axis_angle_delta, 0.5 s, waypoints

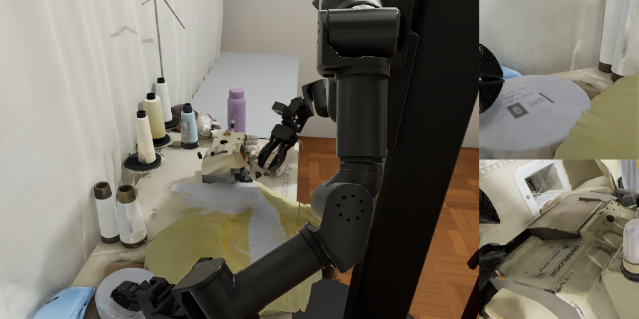R 194 -238 35, 43 64 -63, 82 -57 -2, 34. L 462 403 72, 84 -37 -40, -37 17 -92, 3. Camera 107 989 799, 12 -85 -51, -99 -15 0

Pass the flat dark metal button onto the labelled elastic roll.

right position: -0.2 0.1 -0.2; rotation: -0.19 0.70 0.69 0.3; gripper: 3.5
left position: 0.3 -0.1 -1.1; rotation: 0.31 0.93 0.22 0.2; gripper: 0.0
